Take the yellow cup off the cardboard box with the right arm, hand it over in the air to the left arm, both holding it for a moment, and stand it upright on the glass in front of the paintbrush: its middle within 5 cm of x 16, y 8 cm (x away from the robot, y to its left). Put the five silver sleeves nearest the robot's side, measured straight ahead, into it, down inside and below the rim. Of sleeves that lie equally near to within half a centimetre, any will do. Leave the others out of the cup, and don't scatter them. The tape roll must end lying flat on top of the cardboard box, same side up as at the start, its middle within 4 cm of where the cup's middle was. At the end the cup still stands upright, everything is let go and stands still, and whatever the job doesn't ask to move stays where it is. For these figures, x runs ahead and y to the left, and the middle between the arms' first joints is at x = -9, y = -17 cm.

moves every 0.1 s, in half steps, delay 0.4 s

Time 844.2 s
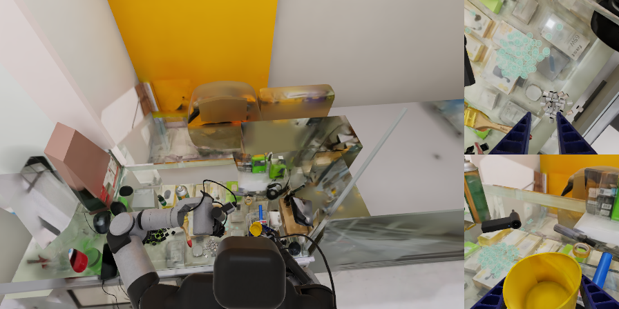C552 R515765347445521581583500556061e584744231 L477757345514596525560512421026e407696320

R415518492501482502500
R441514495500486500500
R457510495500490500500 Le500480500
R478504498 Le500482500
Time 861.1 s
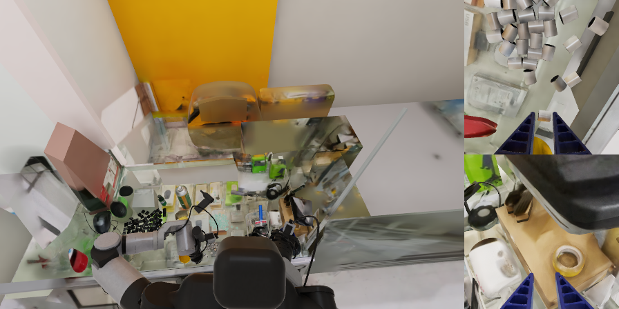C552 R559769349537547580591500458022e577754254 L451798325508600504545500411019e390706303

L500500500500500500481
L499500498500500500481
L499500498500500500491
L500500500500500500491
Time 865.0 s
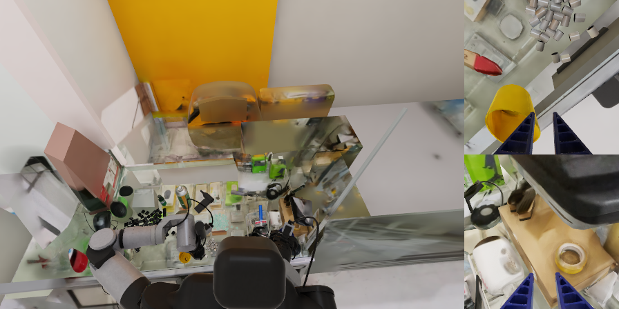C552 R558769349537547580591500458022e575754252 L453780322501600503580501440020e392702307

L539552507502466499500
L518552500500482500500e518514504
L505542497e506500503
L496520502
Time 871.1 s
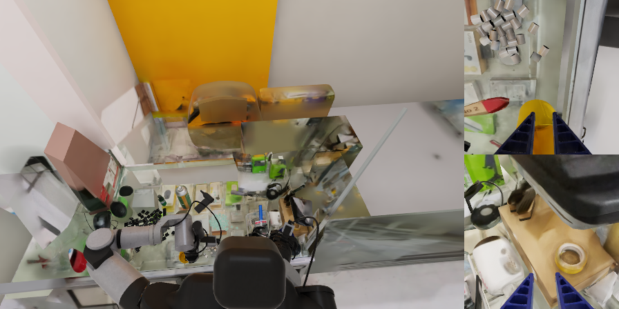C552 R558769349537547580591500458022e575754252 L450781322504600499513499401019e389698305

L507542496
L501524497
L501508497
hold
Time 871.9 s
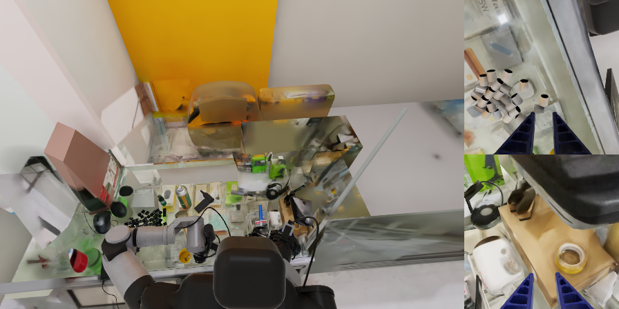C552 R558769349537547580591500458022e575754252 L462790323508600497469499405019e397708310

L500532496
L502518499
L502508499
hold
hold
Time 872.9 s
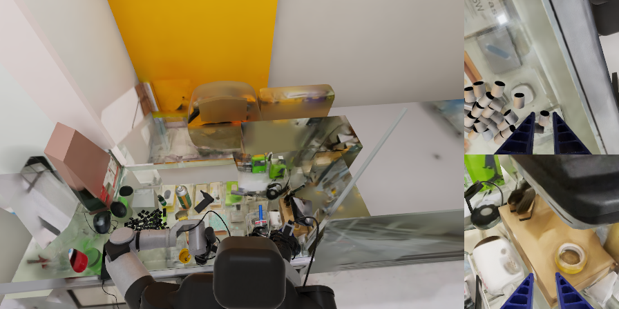C552 R558769349537547580591500458022e575754252 L462798323508600497469499405019e398712309

L500500500500500500494
L500500500500500500494
hold
hold
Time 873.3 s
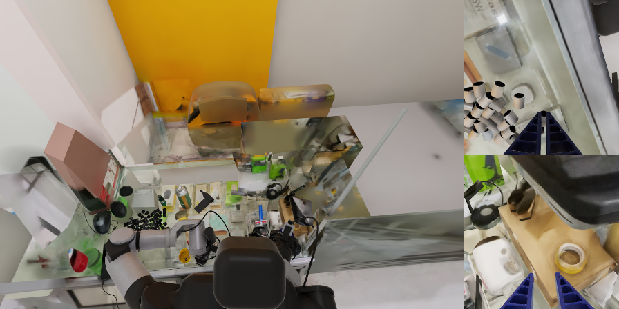C552 R558769349537547580591500458022e575754252 L462798323508600497469499405007e398712310

L500476500
L500454500
L490422503502494499494
L479404502503488501494
L441432504504464507494
L410468500503442510494
L398494490499436512494e444474435
L407504490500440509494e452480437
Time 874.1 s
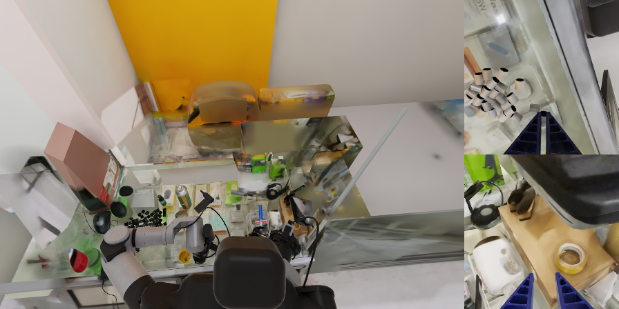C552 R558769349537547580591500458022e575754252 L461788322508600496472498404007e395707309

L439532491500464504494
L470552498501484502494
L490550494498494501494
L497536495
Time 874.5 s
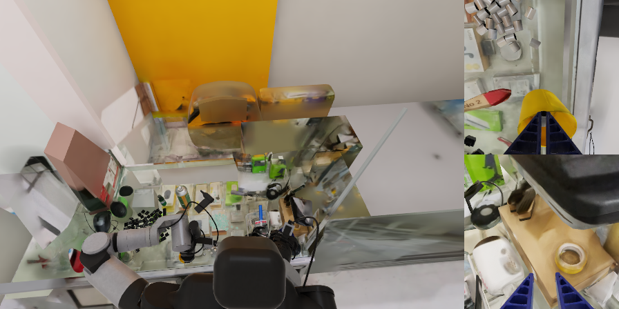C552 R558769349537547580591500458022e575754252 L444782322502600499512499401007e387699301

L501518497
L500506500
hold
hold
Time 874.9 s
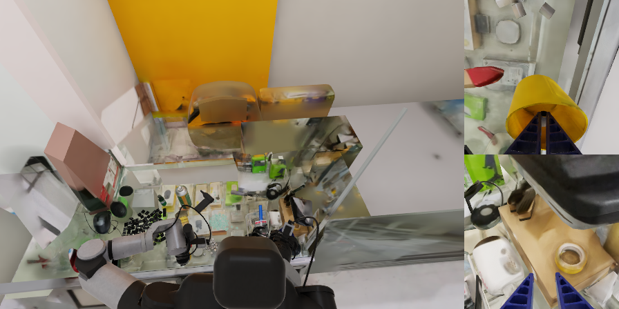C552 R558769349537547580591500458022e575754252 L437790321500600500523500403007e384701296

hold
hold
L500500500500500500514
L500500500500500500513
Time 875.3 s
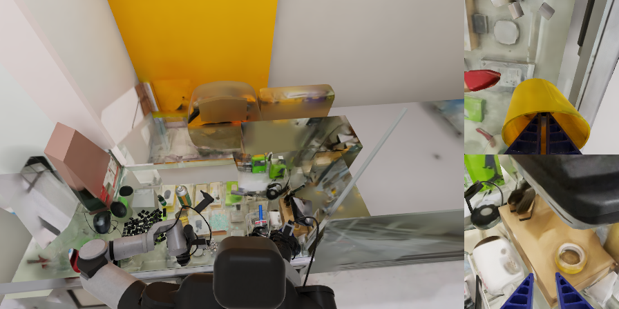C552 R558769349537547580591500458022e575754252 L437792321500600500524500403007e384702296

L500500500500500500510
hold
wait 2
L503470501500498500500
L504442500500494500500
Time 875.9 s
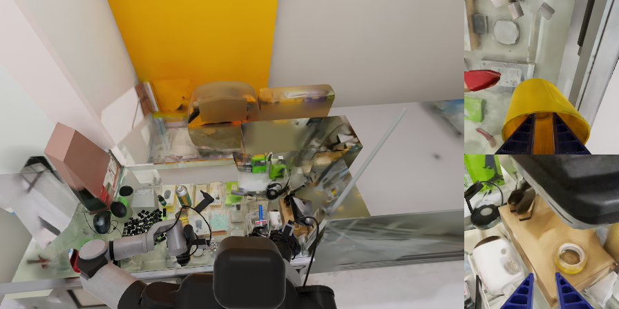C552 R558769349537547580591500458022e575754252 L437792321500600500524500403018e384702296

L534438514505464497500
L564448519506436495500
L583472520507428492500
L583490520507424492500
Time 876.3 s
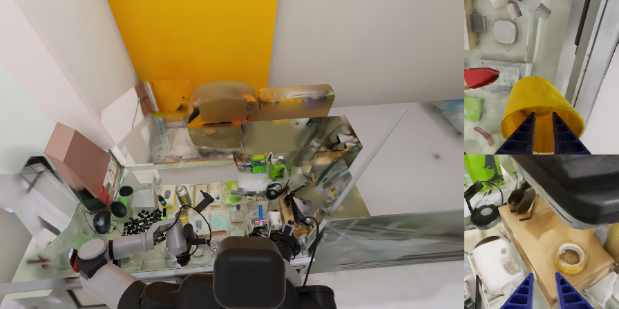C552 R558769349537547580591500458022e575754252 L438788321501600499525499403019e384701297

L566530515503438494500
L550560514504452495500
L523576501500474500500
L506574495498494501500
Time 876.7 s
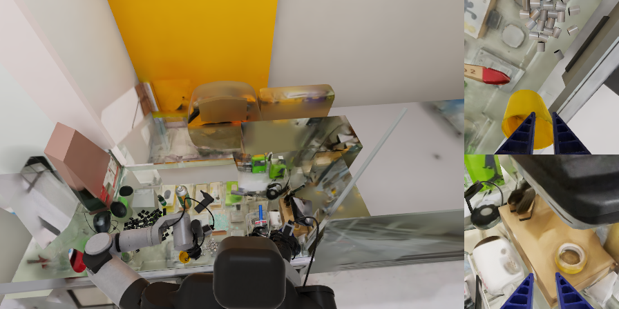C552 R558769349537547580591500458022e575754252 L451780324504600504566500425019e389703303

L495558496
L497542495
L499520498
L499506498
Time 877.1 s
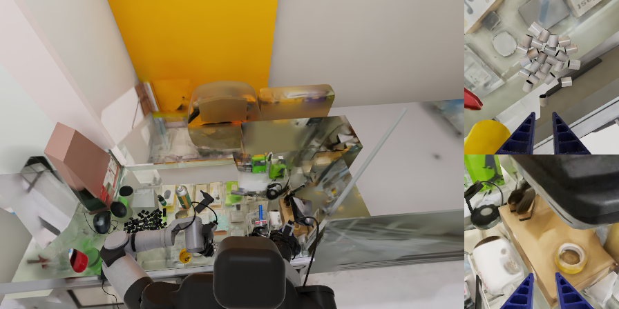C552 R558769349537547580591500458022e575754252 L460791327505600508584500447019e396714307

hold
Le499508494
L500500500500500500481
L497500499500500500481
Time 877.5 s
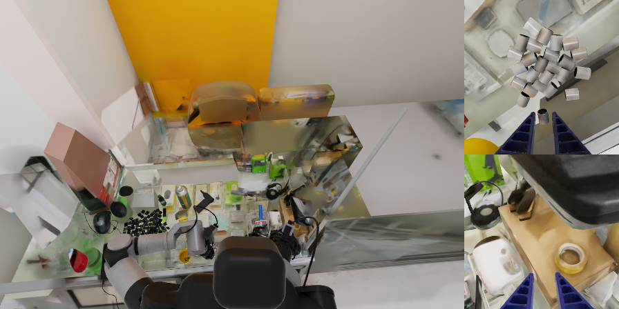C552 R558769349537547580591500458022e575754252 L459798326505600507585500447019e397718305

L498500501500500500493
L498500501500500500493
L500500500500500500493
hold
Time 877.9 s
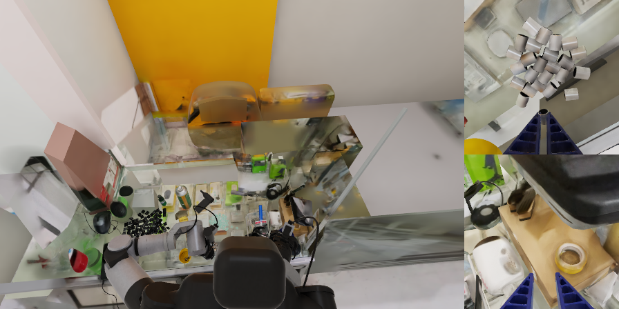C552 R558769349537547580591500458022e575754252 L460798326505600507585500447008e397718305

hold
L500470500
L500442500
L485410501500510500493
L466394495499520503493
L423432490497542506493
L392480479493562508493
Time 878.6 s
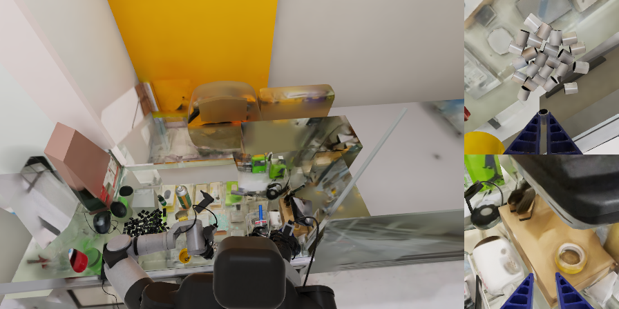C552 R558769349537547580591500458022e575754252 L459795326504600506585500447008e396716305

L410532479493544508493
L448562486496524505493
L477562487496510502493
L489548492
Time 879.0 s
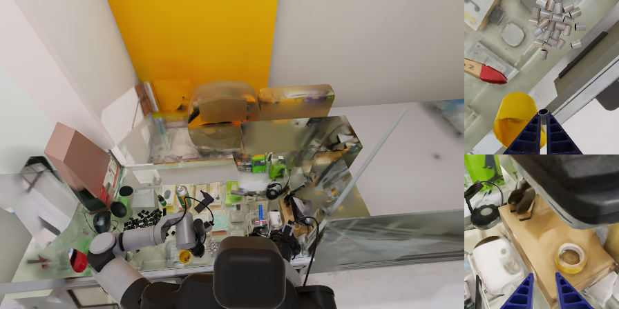C552 R558769349537547580591500458022e575754252 L448780324503600503569500428008e389705303

L500524496
L500508496
hold
hold
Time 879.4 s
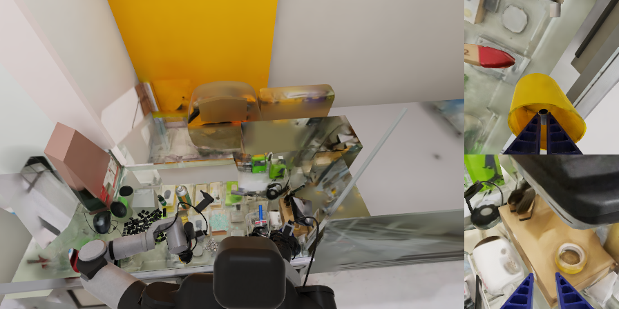C552 R558769349537547580591500458022e575754252 L438789322500600501556501417008e384703296

L500500500499500498514
L500500500499500498513
L498500501500500500510
hold
hold
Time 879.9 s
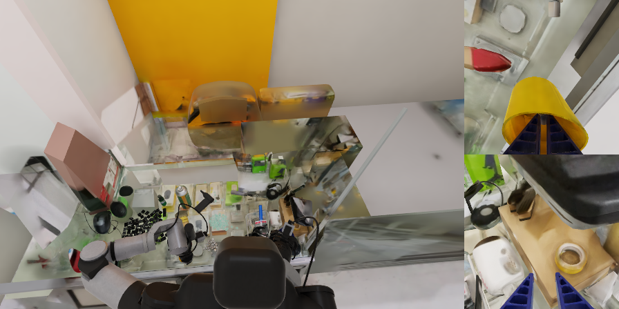C552 R558769349537547580591500458022e575754252 L438791321500600500556500417008e384704296

hold
L500474500
L500446500
L525440509504480500500
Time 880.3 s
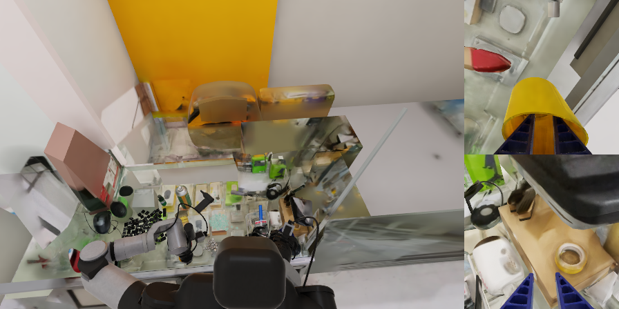C552 R558769349537547580591500458022e575754252 L438791321500600500556500417019e384704296

L551446512505460497500
L577470514506448495500
L587490520507438496500
L592500517506434495500
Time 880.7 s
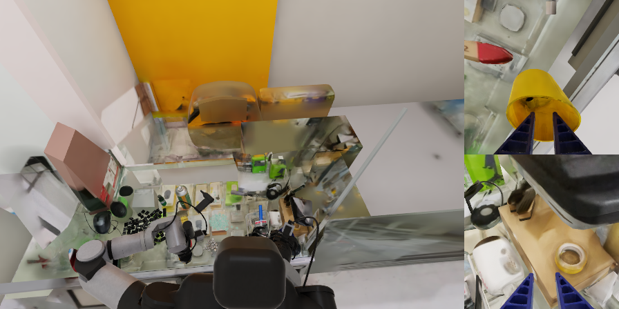C552 R558769349537547580591500458022e575754252 L439785321500600500559500419019e384702297

L590502517507434496500
L570528513504448498500
L552550509503464496500e544528524
L522554502500480500500e519512510
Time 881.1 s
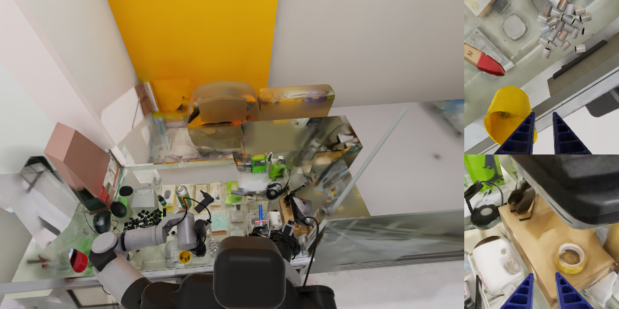C552 R558769349537547580591500458022e575754252 L454780324502600505587501451019e392707305

L506544499
L500524500
L501508497
hold
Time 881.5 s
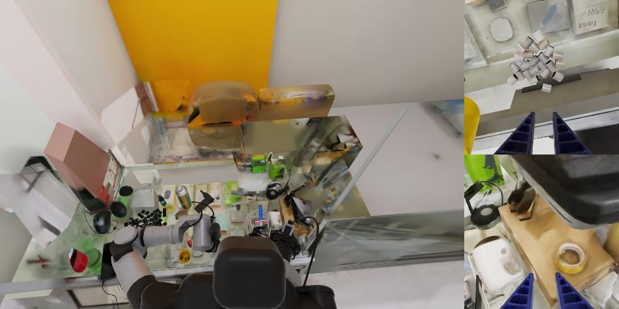C552 R558769349537547580591500458022e575754252 L467786327502600509599499484019e403715312

hold
hold
hold
L500522500
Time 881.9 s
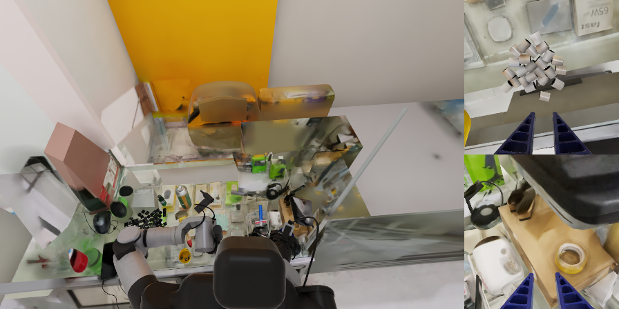C552 R558769349537547580591500458022e575754252 L467790327501600508599500485019e404717312

L500542500
L497544495
L498534496
L499518498
L499506498
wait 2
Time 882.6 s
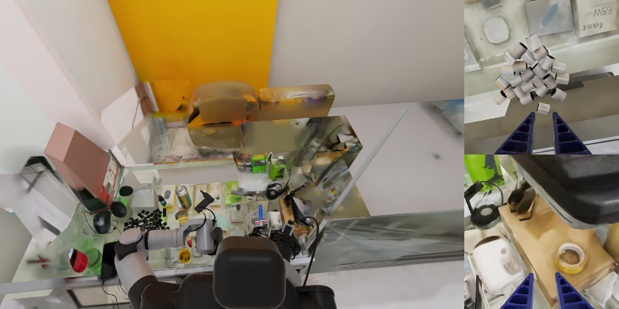C552 R558769349537547580591500458022e575754252 L468797327501600509599500485019e404719311

L500500500500500500480
L500500500500500500480
L500500500500500500490
L500500500500500500490
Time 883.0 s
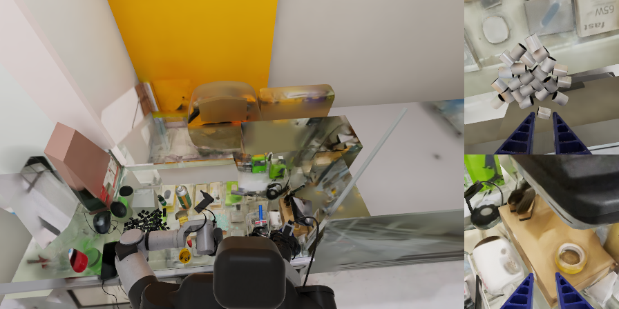C552 R558769349537547580591500458022e575754252 L468798327501600508599500485019e405720311

L500500500500500500490
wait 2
L500472500
L500442500
L483408502502514499490
L465392498500530500490
L431428493497554504490
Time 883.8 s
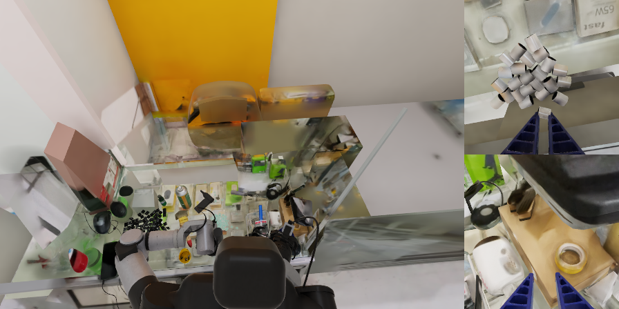C552 R558769349537547580591500458022e575754252 L467798327501600508599500485011e404719311

L409472489496574505490
L397500479494576505490
L401504479493574504490
L425534482495554503490
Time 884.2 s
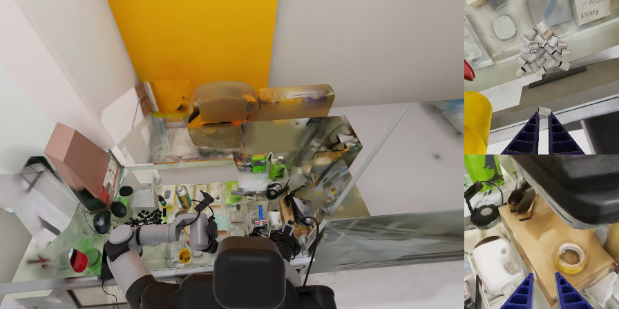C552 R558769349537547580591500458022e575754252 L462781325502600506595500468011e398709311

L452560489496532502490
L476562488496514502490
L488546495
L501524497
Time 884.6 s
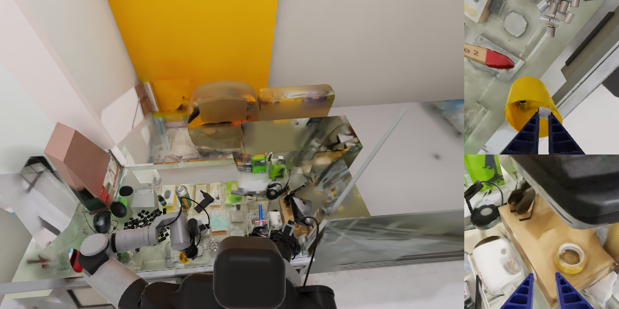C552 R558769349537547580591500458022e575754252 L443781323501600501564500423011e386699300

L499508498
hold
hold
hold
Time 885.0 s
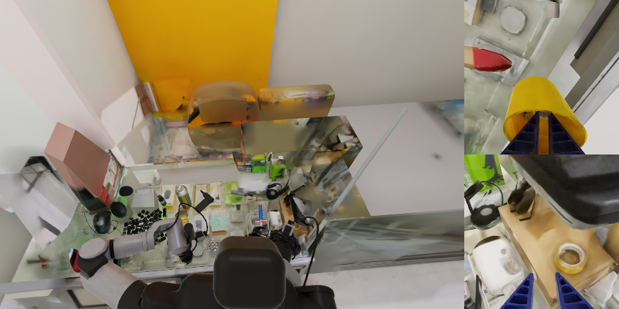C552 R558769349537547580591500458022e575754252 L438791321500600500556500417011e384701297

L500500500500500500514
L500500500500500500510
L500500500500500500507
hold
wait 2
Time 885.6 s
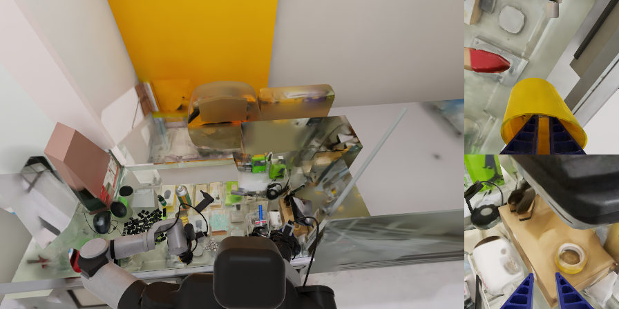C552 R558769349537547580591500458022e575754252 L438792321500600500556500417016e384702297

L500472500
L500446500
L487416496
L471402483
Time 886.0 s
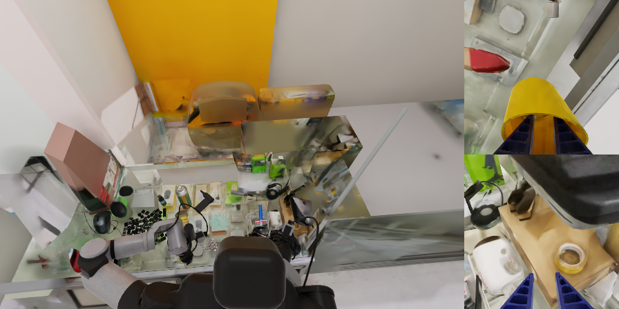C552 R558769349537547580591500458022e575754252 L438792321500600500556500417020e384701297

L455420474
L447444467
L457466468
L470478477
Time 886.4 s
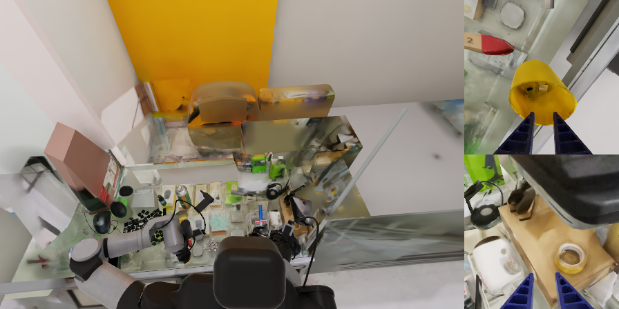C552 R558769349537547580591500458022e575754252 L436780319501600499557499418020e382693294

L486490487
L495496496
hold
hold
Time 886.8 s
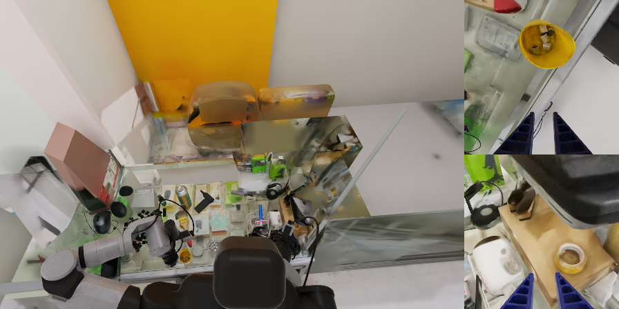C552 R558769349537547580591500458022e575754252 L427769314500600500556500417020e378678283

hold
hold
hold
hold
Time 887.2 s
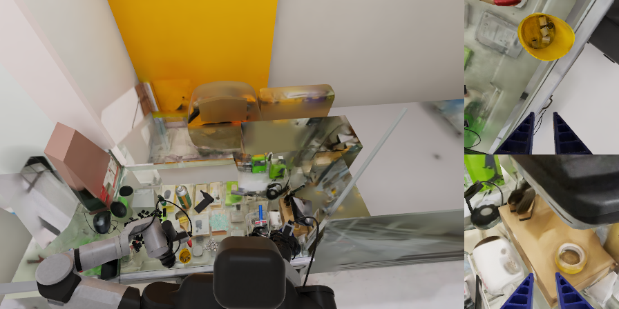C552 R558769349537547580591500458022e575754252 L425768313500600500556500417020e378675280

hold
hold
hold
hold
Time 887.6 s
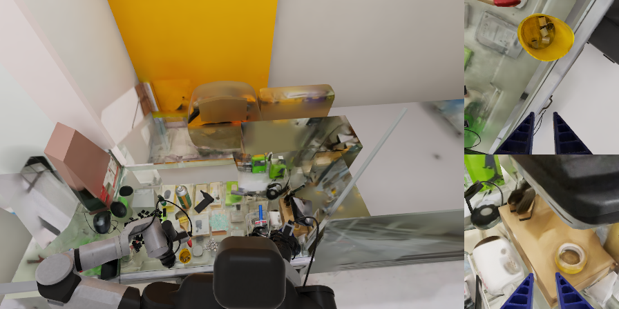C552 R558769349537547580591500458022e575754252 L426768313500600500556500417020e378675280

hold
hold
hold
hold
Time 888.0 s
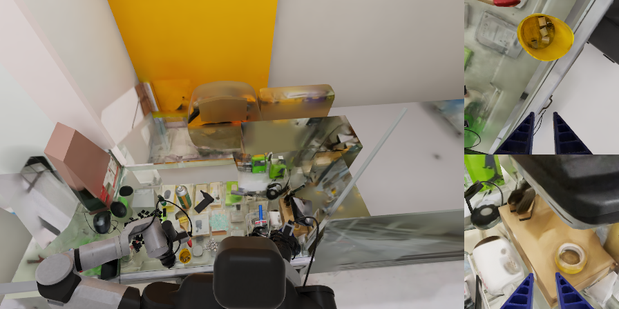C552 R558769349537547580591500458022e575754252 L426768313500600500556500417020e378675280

done
